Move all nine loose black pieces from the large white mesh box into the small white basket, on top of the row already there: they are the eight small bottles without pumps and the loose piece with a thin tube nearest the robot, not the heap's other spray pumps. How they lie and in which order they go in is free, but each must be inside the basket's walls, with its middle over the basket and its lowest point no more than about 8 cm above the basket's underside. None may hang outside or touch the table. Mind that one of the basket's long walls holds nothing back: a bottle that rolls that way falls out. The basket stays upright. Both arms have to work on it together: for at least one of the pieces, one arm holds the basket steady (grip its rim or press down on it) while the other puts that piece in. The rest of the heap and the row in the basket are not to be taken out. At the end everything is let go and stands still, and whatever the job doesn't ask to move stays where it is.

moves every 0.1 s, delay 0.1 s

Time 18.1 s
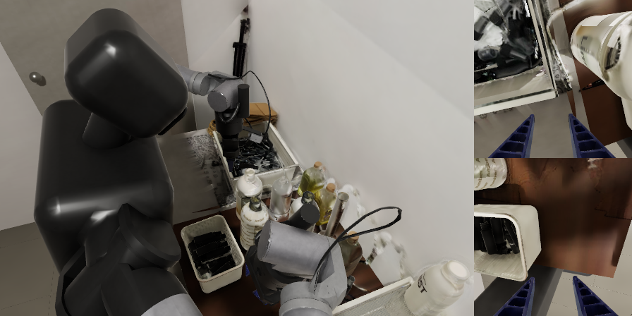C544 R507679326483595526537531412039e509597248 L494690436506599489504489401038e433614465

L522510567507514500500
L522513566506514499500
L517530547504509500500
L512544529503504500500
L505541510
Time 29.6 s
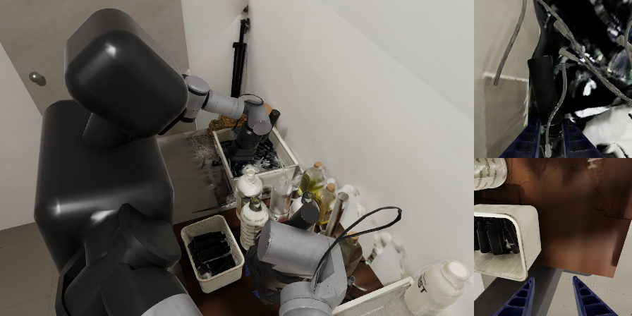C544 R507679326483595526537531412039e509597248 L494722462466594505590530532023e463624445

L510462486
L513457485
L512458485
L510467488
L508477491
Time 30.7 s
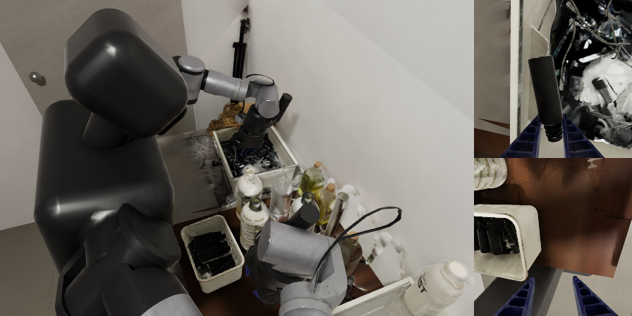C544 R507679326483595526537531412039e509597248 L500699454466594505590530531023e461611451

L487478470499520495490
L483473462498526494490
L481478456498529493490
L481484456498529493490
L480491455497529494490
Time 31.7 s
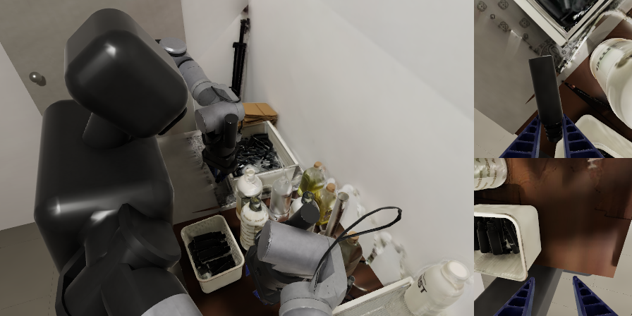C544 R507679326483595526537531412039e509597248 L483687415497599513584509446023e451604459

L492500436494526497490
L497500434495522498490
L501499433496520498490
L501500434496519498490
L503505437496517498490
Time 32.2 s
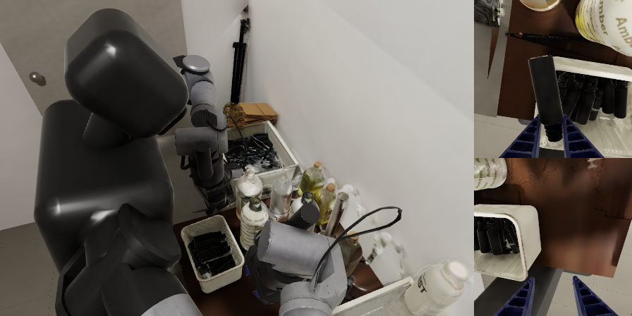C544 R507679326483595526537531412039e509597248 L480687381506600503554499416023e468611445

L502509440496516499490
L500524457498510500490
L498536472499504500490
L494541485
L495538488
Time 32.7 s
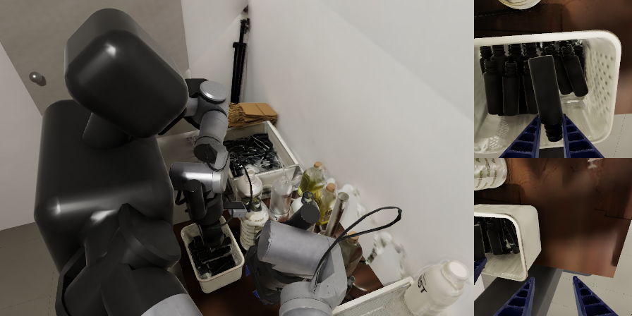C544 R507679326483595526537531412039e509597248 L480697358508600497537494407023e478620426

L495530496
L494524501
L494514507e492513505
L493507510e492509509
L496503506500500500514
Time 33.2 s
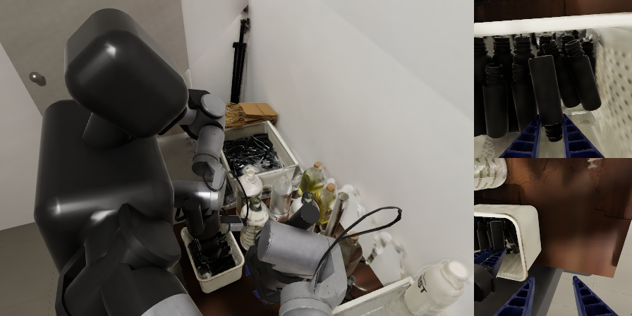C544 R507679326483595526537531412039e509597248 L478709358507600497537495407023e476627425

L498501501500500499511
L499501500500500500508
L498501500
hold
hold
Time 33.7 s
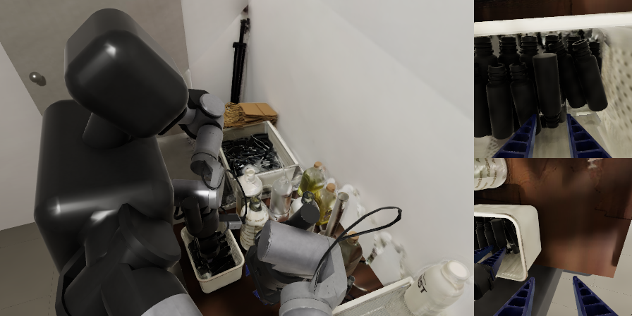C544 R507679326483595526537531412039e509597248 L477710359508600497537494407033e475628426

L501488502
L504476503
L510457506
L512444509
L514455530500498498500
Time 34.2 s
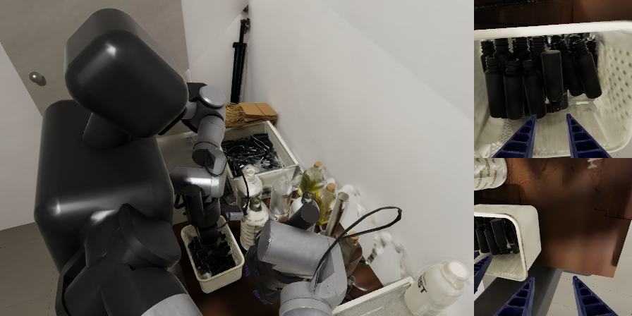C544 R507679326483595526537531412039e509597248 L478698362506600498538496407033e475622430

L514472551500495497500
L509488565500493498500
L507495567500493498500
L505499570501493499500
L506499569501493498500e442489540
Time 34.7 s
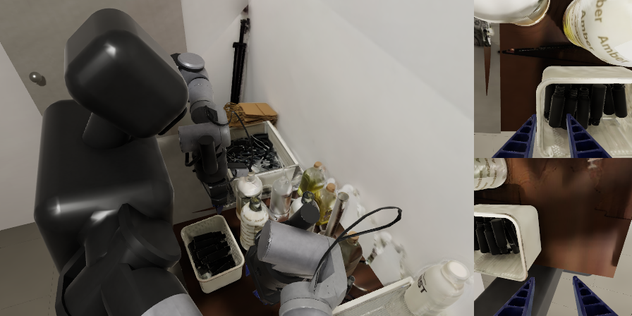C544 R507679326483595526537531412039e509597248 L484688391509600499546495411033e460609452

L508500570501491498500e443490531
L509501569501490498500
L513503571502489497505
L515504571503488496505
L516504571503487496500
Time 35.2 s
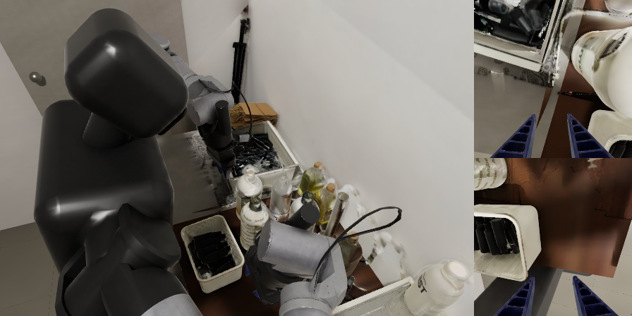C544 R507679326483595526537531412039e509597248 L489688426514599504558495419036e435602466

L517504571503487496500
L517505571504486496500e484502502
L516505571504486496500e490506501
L516505571504487496500
L517504572505487496500
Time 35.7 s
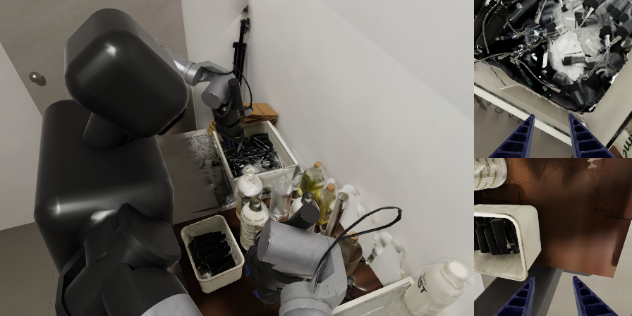C544 R507679326483595526537531412039e509597248 L497691462519597513575495434037e427601468

L517508570505487496505
L517513568504487497505
L515528552503491498500
L515541537502495498500
L509538520e519532489
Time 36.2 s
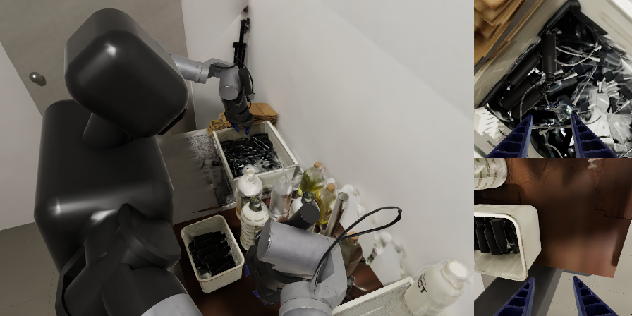C544 R507679326483595526537531412039e509597248 L506700493521595523585494448041e432608466

L503527513e513524491
L503512505
L501503502
L501499501
L502499501
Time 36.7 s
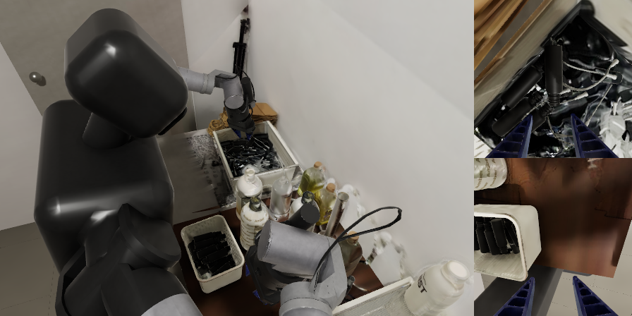C544 R507679326483595526537531412039e509597248 L507710497520595524586495449041e438617463

L502499501
L502499500
L502499500
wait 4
L504511503501499499500
L509521506503498498500
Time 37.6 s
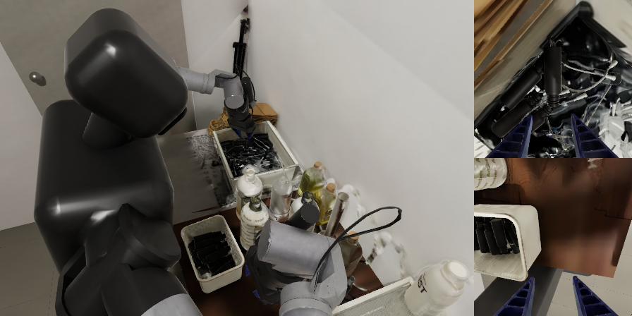C544 R507679326483595526537531412039e509597248 L508710498521595525586494449041e438617462

L508527507503499499500
L505526508503499500500
L503520508
L502516506
L500508505500499500469
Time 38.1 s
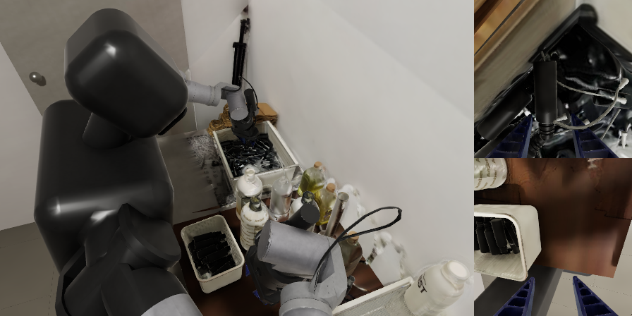C544 R507679326483595526537531412039e509597248 L512721500522593529586495449041e445625457

L499503502500499500469
L500499501500499500481
L500499500500500500489
L499492498500500500489
L498486496500500500489
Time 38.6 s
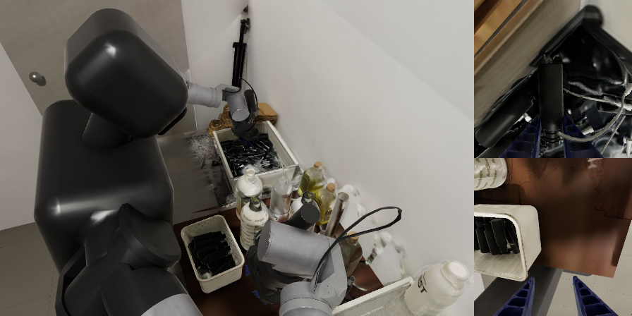C544 R507679326483595526537531412039e509597248 L513722501522593529587495450023e446625457

L496474493
L494465489
L495459488
L497459486
L499468490e487487507
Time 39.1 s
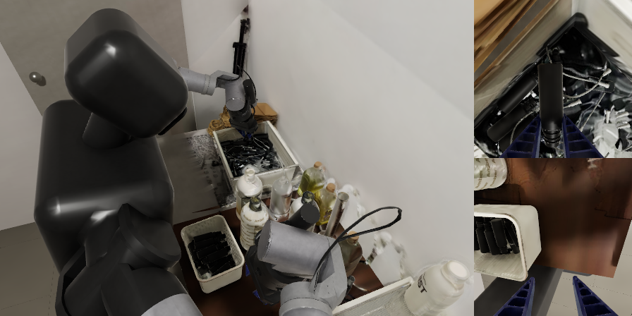C544 R507679326483595526537531412039e509597248 L510706497522593529587495451023e438616463

L499478492e491494504
L498490496
L499497499
hold
hold
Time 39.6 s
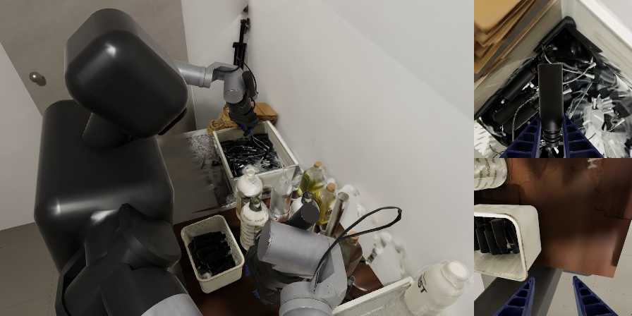C544 R507679326483595526537531412039e509597248 L510698495522593529587495450023e434612465

L495494491499501501490
L492487481498503501490
L488477466497505501490
L484472454497507502490
L481478443497509503490
L479487437496510504490
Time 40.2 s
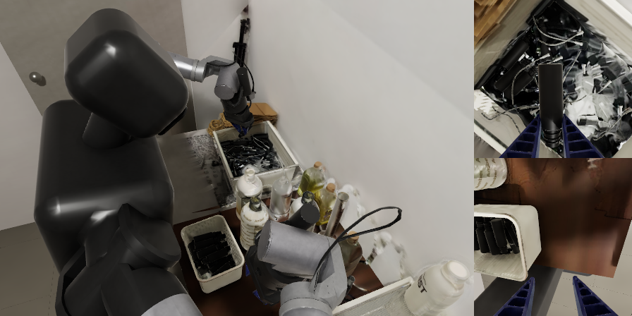C544 R507679326483595526537531412039e509597248 L504689479522595524583495444023e428606467

L477496434495511505490
L477498435496510504490
L476500434496510504490e499509499
L475501435496511504490e504514498
L477501434496511504490
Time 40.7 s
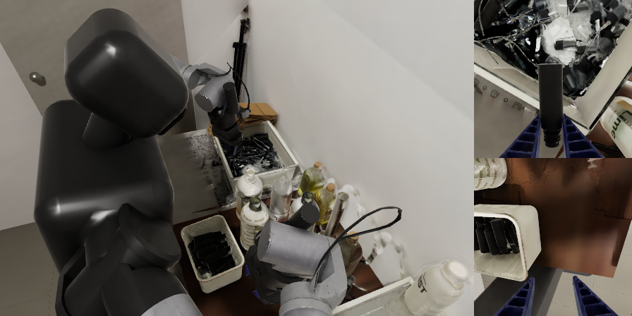C544 R507679326483595526537531412039e509597248 L493687447518598513573496431023e426605467

L477500435497510505490
L478500434497510504490
L479500434497511504490
L484500433497510504490
L490499433498510503490
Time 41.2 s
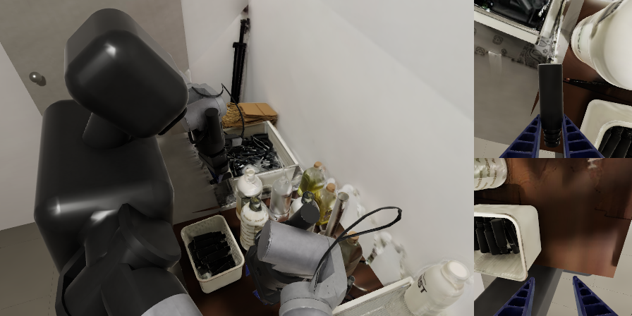C544 R507679326483595526537531412039e509597248 L482687413511599505561497421023e439615462

L497499432499509502490
L501499433499508502490
L504500434499508502490e558503449
L505501435500508502490e553495445
L505506438501507501490
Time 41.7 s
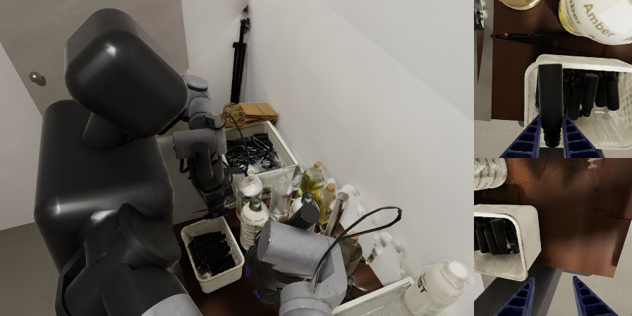C544 R507679326483595526537531412039e509597248 L481687377507600500548497413023e465625442

L504511441501506501490
L503526459501504500490
L502539475e509502474
L498543486502500500490e505502483
L502539490503500498490
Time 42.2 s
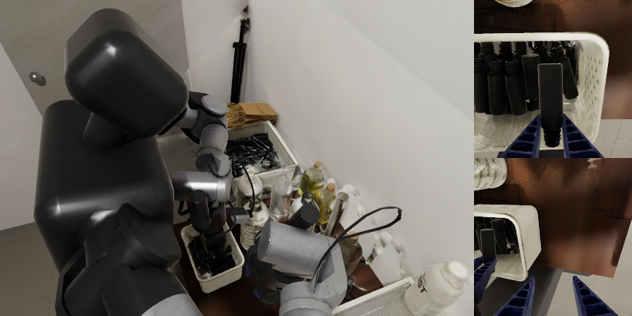C544 R507679326483595526537531412039e509597248 L482698354507600500542497409023e477627420

L498531496
L495525502
L494515508
L493508511
L495503508500500500514
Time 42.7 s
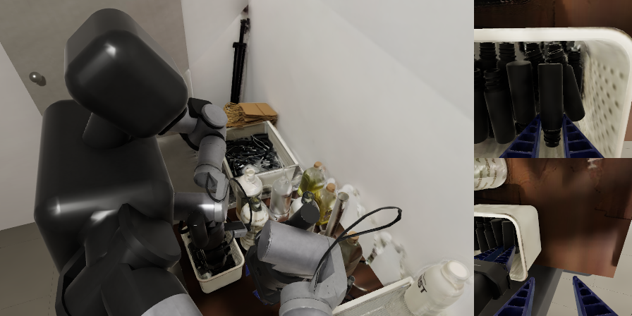C544 R507679326483595526537531412039e509597248 L481711354509600502542498409023e476631417

L497502503500500501512
L498501501500500501508
hold
hold
hold
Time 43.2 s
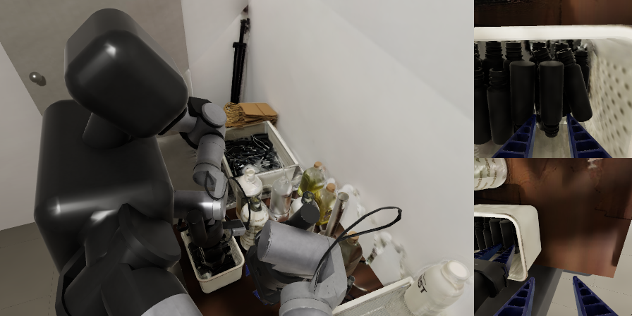C544 R507679326483595526537531412039e509597248 L480711355509600502541498409033e476631419

L501489502
L502477504
L505459506499500501500
L505447507
L509452525499498499500
L508464543499496499500e490464545
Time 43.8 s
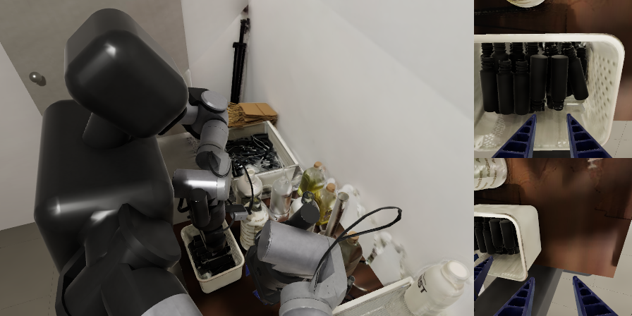C544 R507679326483595526537531412039e509597248 L481694360506600501543499410033e477623425

L507482560500494499500e476469557
L507493565500494497500
L503500568501493498500
L503500566500493498500
L505500567500493498500
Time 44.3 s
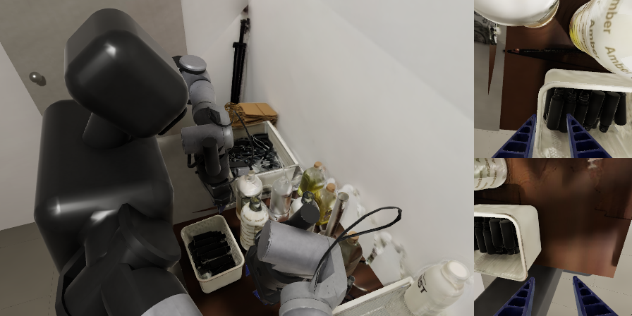C544 R507679326483595526537531412039e509597248 L485688391508600502552498415033e461610451

L505500568501492498500
L509502568502490497500
L512503568503489496500e457492517
L516504568504487495505e464496511
L518506567505485494505
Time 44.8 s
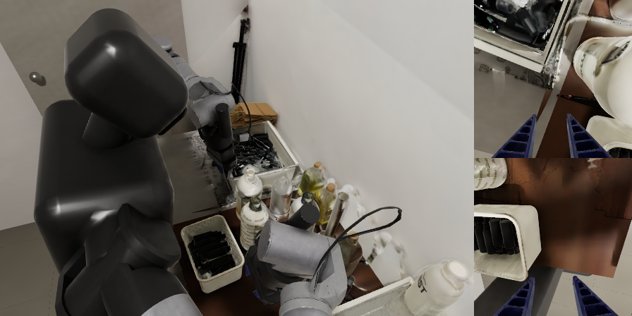C544 R507679326483595526537531412039e509597248 L489688426513599507565497424034e437602465

L519506567506485494505
L519506567506486494500
L520505568506486494500
L519505568507485495500
L519506569507485495500
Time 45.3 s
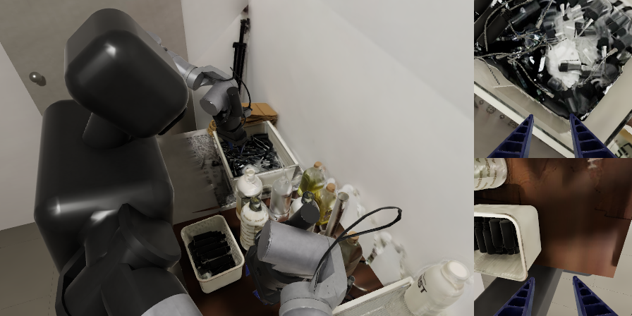C544 R507679326483595526537531412039e509597248 L499691460521595522581496442039e429602467

L519508567507486495500e505517498
L516523558506489497500e511526495
L516536547503492498500
L512544533501495499500
L509546526
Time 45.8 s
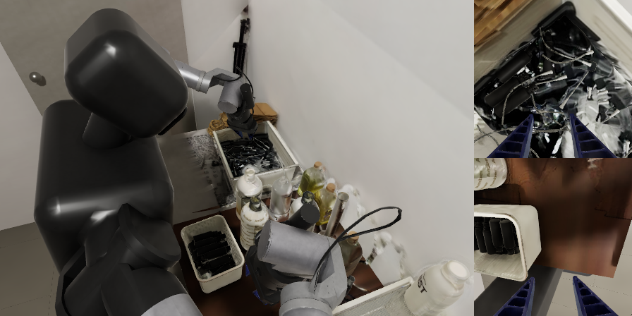C544 R507679326483595526537531412039e509597248 L509702489522591534590494457039e434611465

L505536516
L502524512
L502510506
L500504501
hold
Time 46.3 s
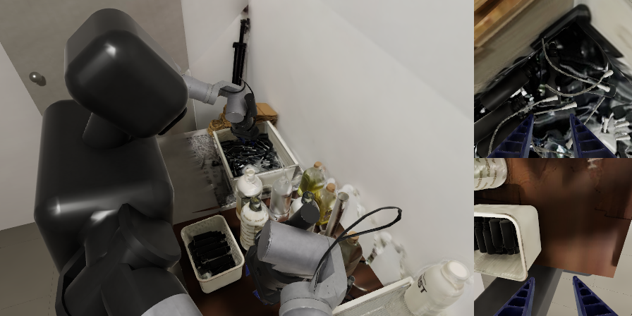C544 R507679326483595526537531412039e509597248 L512715495521591535591494459039e441620461

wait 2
L503511503500501500500
L506522508500502500500
L505525510
L503523511
L503518509
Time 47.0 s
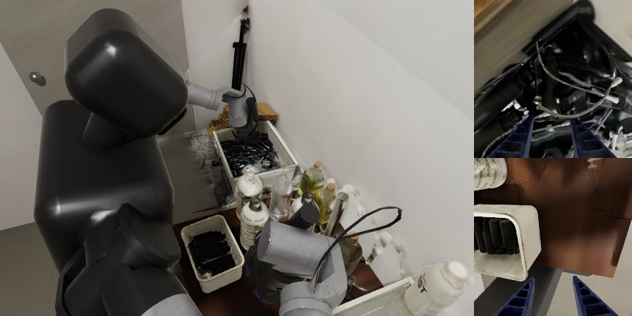C544 R507679326483595526537531412039e509597248 L514723497522591534590494457039e445625457

L503514508
L502507506501500500471
L499504501500500500471
L495503500500500501482
L493503501500499502488
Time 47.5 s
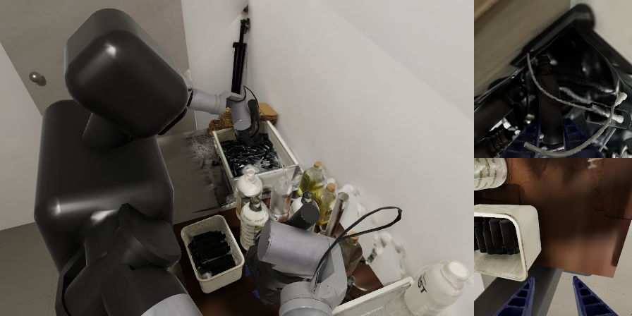C544 R507679326483595526537531412039e509597248 L517727500524591535590493456024e450628453

L493495499500499502488
L493486497500500502488
L495469493
L497456488
L498451486
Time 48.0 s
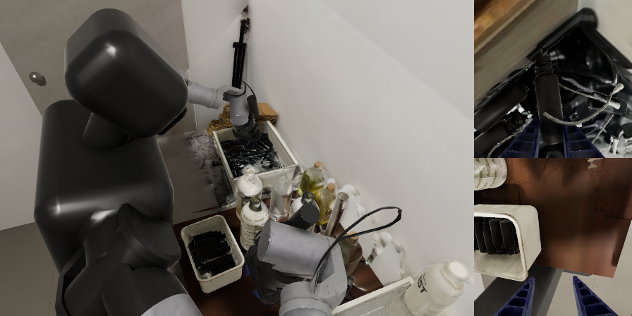C544 R507679326483595526537531412039e509597248 L513718498521591535591496458024e445623458

L500450486e480477514
L500461489e485485509
L500473492
L499488496
L501495499
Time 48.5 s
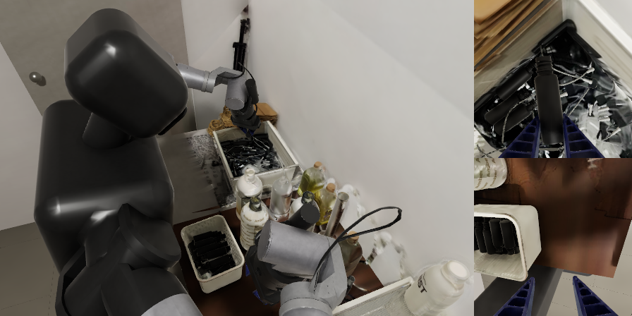C544 R507679326483595526537531412039e509597248 L512700493521591535590495457024e437613464

hold
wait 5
L496493492499501500490
L492486482498503500490
L485478467496507500490
L479473455494510500490
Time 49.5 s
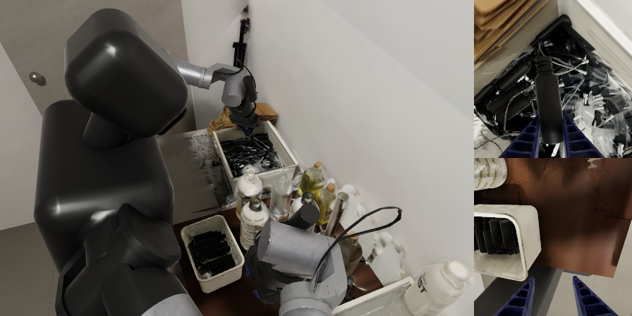C544 R507679326483595526537531412039e509597248 L510694488523592532589494454024e433609466

L475478445493512501490
L473487439492513502490
L471496436492514502490
L471500437493513502490
L469502436492514503490e486499500
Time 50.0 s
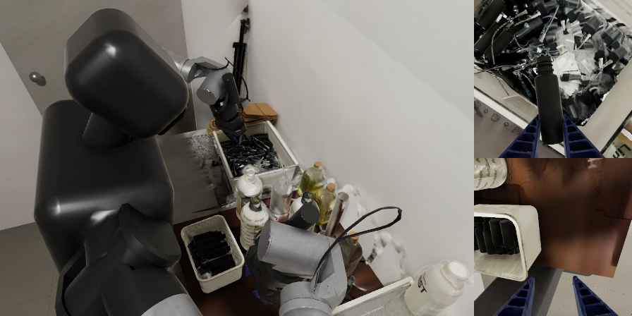C544 R507679326483595526537531412039e509597248 L497686460526595515578489438024e421600468

L470501436492514503490e489503500
L470501437492513503490
L470501436492514504490
L475501435493513503490
L480501433494512503490
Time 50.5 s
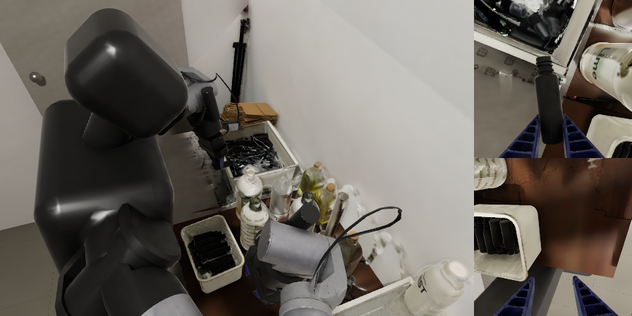C544 R507679326483595526537531412039e509597248 L482687427522598496562483423024e419602468

L490500431496511502490
L498500430497510501490
L502500430497510500490e554551475
L503500431497509500490e555547466
L504499430496508500490
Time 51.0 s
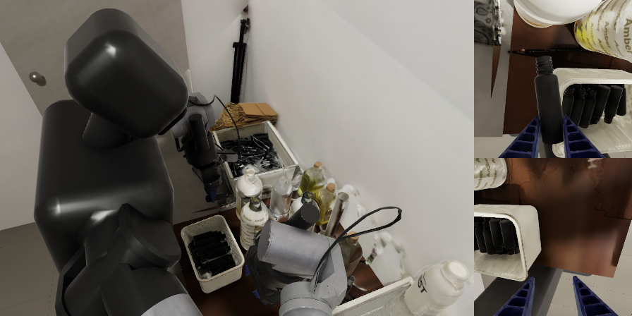C544 R507679326483595526537531412039e509597248 L479687392517598486549479415024e440621460

L504500432497508501490
L504506436498507501490
L505512440499507500490
L504525454500504499490e526511462
L505536468e513510473
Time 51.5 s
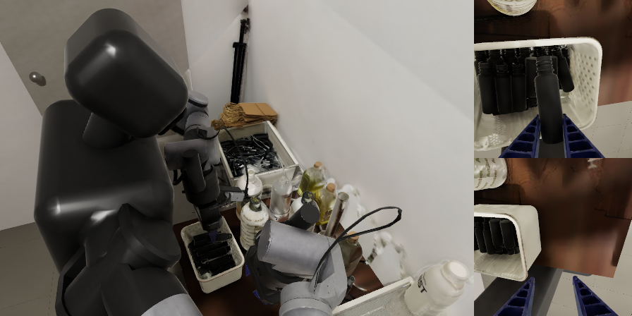C544 R507679326483595526537531412039e509597248 L482690359516597480538475411024e463635438

L503540479502500499490
L502539482
L497530490
L496522497
L497512499500500500514
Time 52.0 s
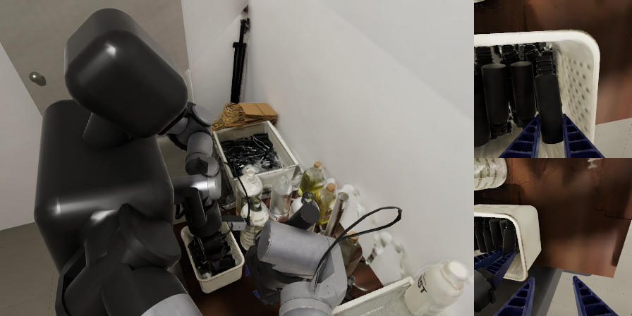C544 R507679326483595526537531412039e509597248 L484707350518597481538475411024e465640428

L498505499500500500511
L499501499500501500507
hold
hold
hold
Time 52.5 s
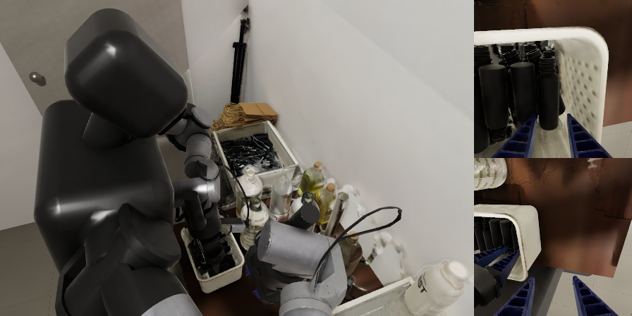C544 R507679326483595526537531412039e509597248 L483708350518597481537475410034e464641429

hold
L499489505
L498478510500500501500
L500460519499500501500
L498449525499500502500
L503458541500501501500
L506471555502502500500
